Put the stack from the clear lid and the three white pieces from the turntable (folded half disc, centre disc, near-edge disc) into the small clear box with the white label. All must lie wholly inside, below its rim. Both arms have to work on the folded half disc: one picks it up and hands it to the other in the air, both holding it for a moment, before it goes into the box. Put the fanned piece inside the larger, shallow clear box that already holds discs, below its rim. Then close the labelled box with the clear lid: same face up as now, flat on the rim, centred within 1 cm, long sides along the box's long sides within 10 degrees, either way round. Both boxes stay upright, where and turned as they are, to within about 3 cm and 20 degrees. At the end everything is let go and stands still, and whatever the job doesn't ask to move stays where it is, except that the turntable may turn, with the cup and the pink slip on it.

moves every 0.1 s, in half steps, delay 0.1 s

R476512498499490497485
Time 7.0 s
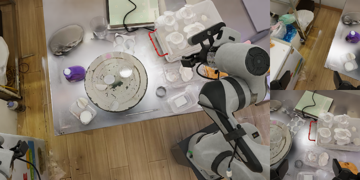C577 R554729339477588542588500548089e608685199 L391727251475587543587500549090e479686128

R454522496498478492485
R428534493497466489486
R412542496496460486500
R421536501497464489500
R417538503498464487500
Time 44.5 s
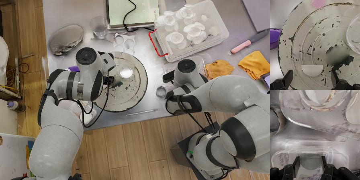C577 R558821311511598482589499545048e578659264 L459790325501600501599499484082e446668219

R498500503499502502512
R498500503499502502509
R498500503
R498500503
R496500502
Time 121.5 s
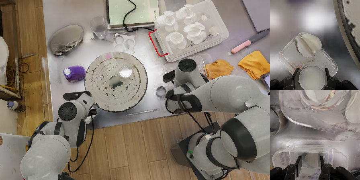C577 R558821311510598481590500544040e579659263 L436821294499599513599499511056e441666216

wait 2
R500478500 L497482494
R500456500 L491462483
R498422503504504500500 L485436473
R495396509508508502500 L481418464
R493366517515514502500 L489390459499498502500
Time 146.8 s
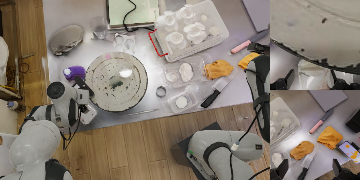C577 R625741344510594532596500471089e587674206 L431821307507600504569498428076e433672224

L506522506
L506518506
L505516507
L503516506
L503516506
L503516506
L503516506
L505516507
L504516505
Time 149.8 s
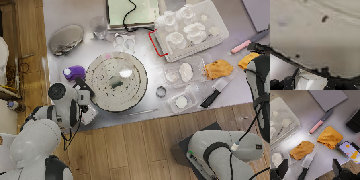C577 R625741344510594532596500471089e587674206 L431824308507600505569499428056e433673226

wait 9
L500492500
L500480500
L495472497
L488462493
L489464491
L490466490
L491466488
L491468488
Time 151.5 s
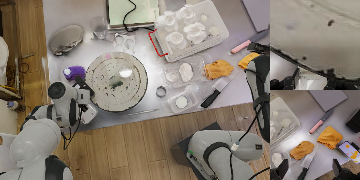C577 R625741344510594532596500471089e587674206 L431824309507600505570499428056e433673226

L491468488
L491468488
L492468486
L492468486
L494470487
L497472489
L500474488
L502478489
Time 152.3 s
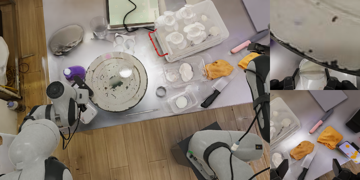C577 R625741344510594532596500471089e587674206 L429822308507600505570499428056e433673225

L503482490
L504486489
L504488489
L504488489
L504488489
L504488489
L504488489
L502488489
L502490489
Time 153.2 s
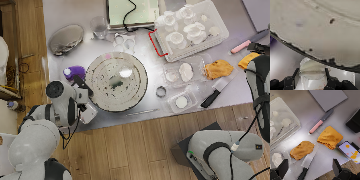C577 R625741344510594532596500471089e587674206 L430821308507600505569498428056e433672224

L501492491
L501496494
L503498495
L502498497
L502498497
L499474490
L496450484
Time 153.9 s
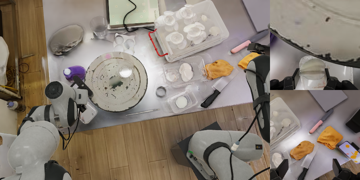C577 R625741344510594532596500471089e587674206 L430819308507600505569498428056e434671222

L494418478
L492396470502496501500
L499370462502490501500
L506354457503486502500
L513346457503482502500
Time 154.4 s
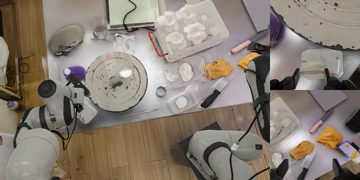C577 R625741344510594532596500471089e587674206 L429804305509600504571497430056e439665211

L518342457505480503500
L542354467505476503500
L567368476505472503500
L588410495505472503500
L599446508504476500500
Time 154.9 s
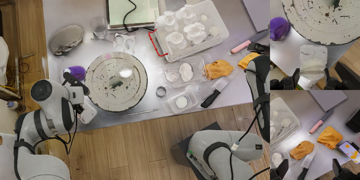C577 R625741344510594532596500471089e587674206 L436777299507600507579498439056e453659189

L600474518503478499500
L572490519502484497500
L572496523502484497500
L576494532504484498500
L591494538504482498500
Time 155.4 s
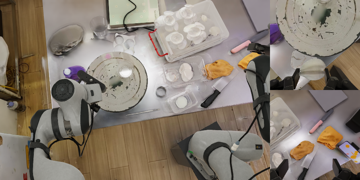C577 R625741344510594532596500471089e587674206 L451772299505600508585500447056e458659184

L577492539505486496500
L580494546506486497500
L582496550505484496500
L594498557505484496500
L579500555505488496500
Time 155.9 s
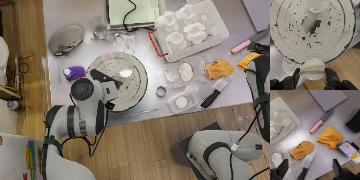C577 R625741344510594533596500471089e587674206 L465771300505600509588500453056e460659184

L580502558505488496500
L581504560505486499500
L589504565505484499500
L576504560505488499500
L581504563505488499500
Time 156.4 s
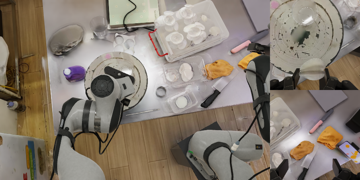C577 R625741344510594533596500471089e587674206 L480771304504599510592500460056e459659188

L584504567505488499500
L595502571505486499500
L582502566505488496500
L584504567503488495500
L585506569503488495500
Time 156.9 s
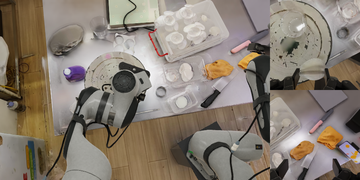C577 R625741344510594533596500471089e587674206 L493771308503599512594501466056e457660196

L594506573505486496500
L581506563502488497500
L585506565502488497500
L586506568500486496500
L594506573502484497500
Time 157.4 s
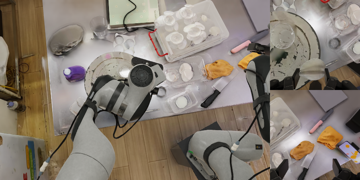C577 R625741344510594533596500471089e587674206 L507770315503599514596501472056e455662206

L578508565501486498500
L578512568501486498500
L580512574501486498500
L586512579501484498500
L572514571501486498500
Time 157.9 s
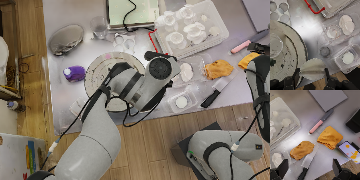C577 R625741344510594533596500471089e587674206 L520769321503599514598500478056e455667217

L574518575501486498500
L575520578503484499500
L583520585502482501500
L570522575503484502500
L573524577503484502500
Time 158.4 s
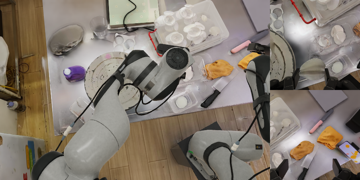C577 R625741344510594533596500471089e587674206 L533768328503599514599499484056e459674228

L577526579503484502500
L583524585503482502500
L570524575503484502500
L573530577503484502500
L576534581505482503500
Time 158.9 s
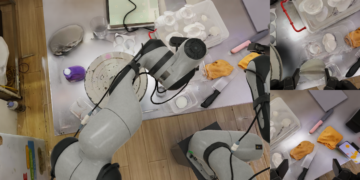C577 R625741344510594533596500471089e587674206 L546768335503599514600498490056e467683237

L585534586505480503500
L570536575505482503500
L571552573505482503500
L570566575507478504500
L565568576507478504500
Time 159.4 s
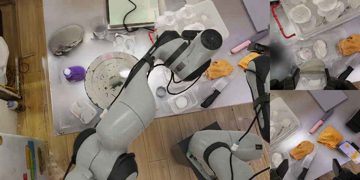C577 R625741344510594533596500471089e587674206 L559768343503599514600498497056e479698244

L559568566509480505500
L543560554509482505500
L531582543509482505500
L520600537509480505500
L514614531509476505500
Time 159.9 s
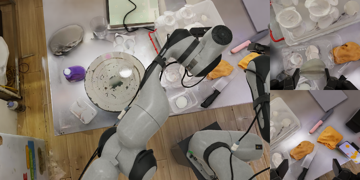C577 R625741344510594533596500471089e587674206 L568776349502599514600497504056e493719246

L510594527509480505500
L511596520509482505500
L510592515510482503500
L510592510508482502500
L511590509509484501500
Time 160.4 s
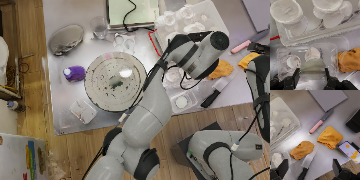C577 R625741344510594533596500471089e587674206 L568788350499599515599500512056e496728247

L509580508509488501500e492486502
L502574504508490502500
L493560500506490506500
L491548499506492506500
L494540499504492505500
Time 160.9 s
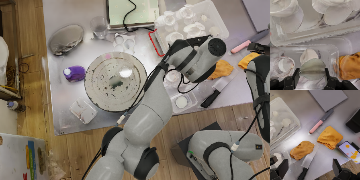C577 R625741344510594533596500471089e587674206 L569800351499599517599498517056e495728247

L496540500505492503500
L496542500503492502500
L496544500503494502500
L496540500503494502500
L496534502503494502500
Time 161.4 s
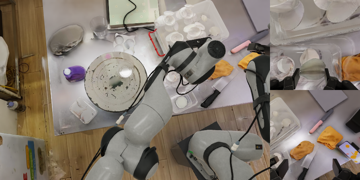C577 R625741344510594533596500471089e587674206 L569803351498599517598499518056e494728248

L496530502503494502500
L498526503505494503500
L499526502505494503500
L499526502505494503500
L499526502505494503500
L499526502505494503500
L499524502505494503500
L500522500
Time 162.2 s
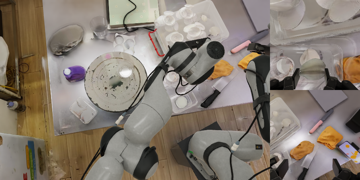C577 R625741344510594533596500471089e587674206 L568805351498599517598499520056e494728248

L501512498
L503506499
hold
L503502499
L503504499
L503504499
L503506499
L503506499
L504506500
L504504500
L504504500
L504504500
L504504500
L504504500
L504504500
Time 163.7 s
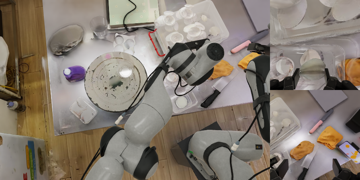C577 R625741344510594533596500471089e587674206 L568806351497598518598499521056e494727248

L504504500
L502504501
hold
L498502503
L499502502
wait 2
L500516500500502500500
L498528499
L497542498500504500500
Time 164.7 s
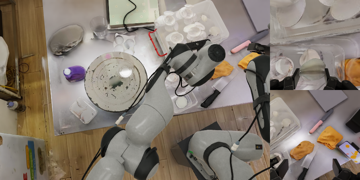C577 R625741344510594533596500471089e587674206 L569807351496598519598500521056e494727247

L496550500
L497540501
L496536502
L499534506
L499536506
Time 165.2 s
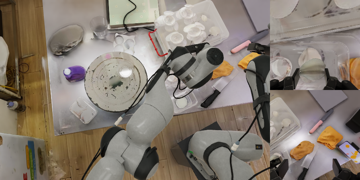C577 R625741344510594533596500471089e587674206 L568813349496598519598501519056e494728248

L500532507
L500532507
L499530509
L499532509
L501532510
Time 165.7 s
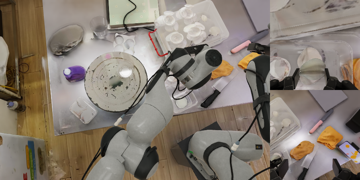C577 R625741344510594533596500471089e587674206 L568816349496598518598501519056e494729248

L501530510
L501524510
L503518511
L503512511
L503510511
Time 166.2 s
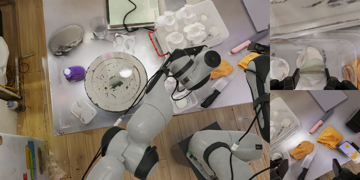C577 R625741344510594533596500471089e587674206 L568819349496598518598501519056e494730248

L503510511502500497520
L503510511502500497520
L501512510501500498519
L499512509501500498505
L499512509
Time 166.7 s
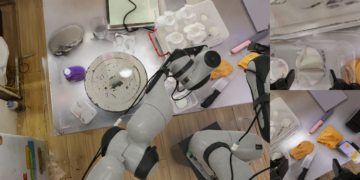C577 R625741344510594533596500471089e587674206 L568819349496598519598500519076e494730248

L499512509
L499512509
L499512509
L499512509
L499512509
L500510507
L503504506
L503500506
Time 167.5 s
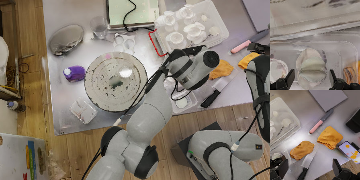C577 R625741344510594533596500471089e587674206 L568821350497598518598500520075e494731248

L504498505
L504498505
L504498505
L504498505
L504498505
L504498505
L504498505
L504498505
L504498505
L502500504
L503500502
L503500502
L503500502
L503500502
L503500502
L503500502
L502500504
L500500504
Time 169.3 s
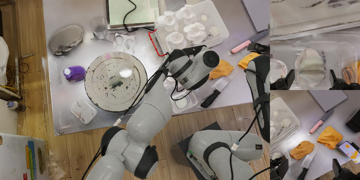C577 R625741344510594533596500471089e587674206 L568821350497598519598499520075e494731248

hold
hold
hold
hold
hold
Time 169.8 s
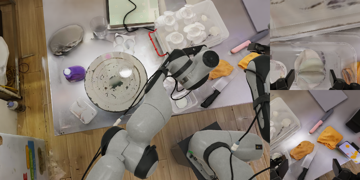C577 R625741344510594533596500471089e587674206 L568821350497598519598499520075e494732248

hold
hold
L498476499
L498454499
L497422498497502501500
L494400494496504502500
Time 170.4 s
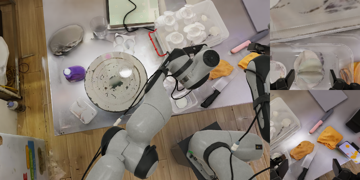C577 R625741344510594533596500471089e587674206 L569818351498598520598498520075e494731248

L492368493495510504500
L492348491495516504500
L481340480494522503500
L472342472491524504500
L449378457491524504500
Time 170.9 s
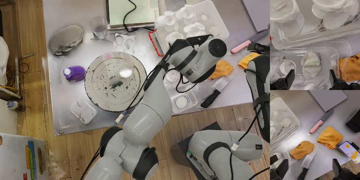C577 R625741344510594533596500471089e587674206 L568795353499598520599498514075e493723247

L432412442489522503500e424336475
L417444427488520505500
L430470430489514503500
L422486423490512501500
L415496419491512499500
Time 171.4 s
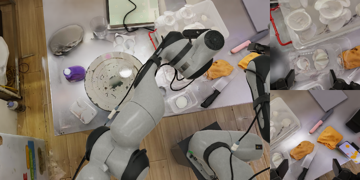C577 R625741344510594533596500471089e587674206 L559779350499598518600501503075e484705245

L406500414491514499500
L418500423491510499500
L411498419491508499500
L407498417491508499500
L400500413492510498500
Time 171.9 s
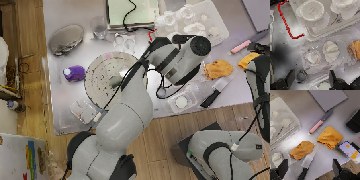C577 R625741344510594533596500471089e587674206 L548778342499599516600502495075e474690241

L415500423494508499500
L410498423494508499500
L407498421494508499500
L400500417493508496500
L413500427495504497500
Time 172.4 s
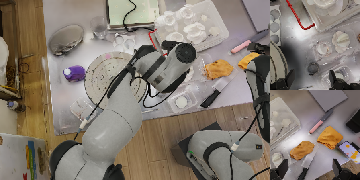C577 R625741344510594533596500471089e587674206 L535778335499599514599503488075e466680234

L406498427495504497500
L401498427495506497500
L396498424495508497500
L411498435495504497500
L406498435497504498500
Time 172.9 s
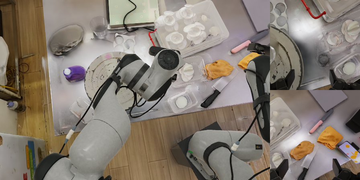C577 R625741344510594533596500471089e587674206 L522778327500599512598503481075e460673226

L403498435498504496500
L394498432496506495500
L408498440
L401496443498502496460
L400496445499502497460
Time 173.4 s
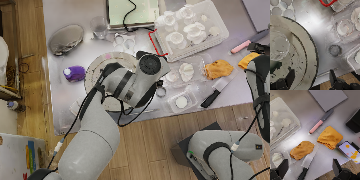C577 R625741344510594533596500471089e587674206 L508778322500600510597502475075e457667218

L391498444498504496460
L407498449498502496474
L402496453499502497491
L399496456500502496500
L390496455500502496500
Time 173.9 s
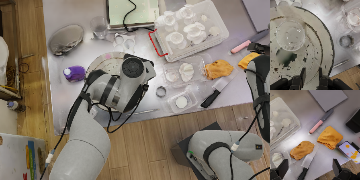C577 R625741344510594533596500471089e587674206 L495778318500600508595503469030e454664211

L407496458
L403496460500500496500
L400496461499502495500
L391496461499504495500
L408496463
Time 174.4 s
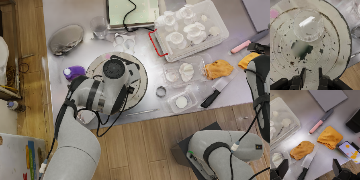C577 R625741344510594533596500471089e587674206 L479779316500600507593503463030e452662206

L408496463500500496500
L406494462500502496500
L397494462500502493500
L415494463500500493500
L412494461500500493500
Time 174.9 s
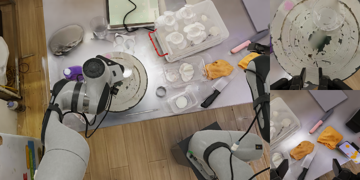C577 R625741344510594533596500471089e587674206 L464779315499600505590503457030e450662204

L410494460499500495500
L402494458499502495500
L420494459500500493500
L418494458500500493500
L417494457500502493500
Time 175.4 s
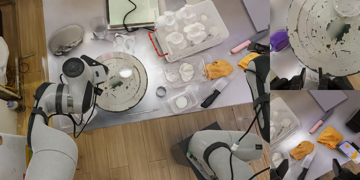C577 R625741344510594533596500471089e587674206 L448779315499600504588503452030e448661204

L406494455497502494500
L424494456497500494500
L424502456497500494500
L422510460497504494500
L412518461497506494500
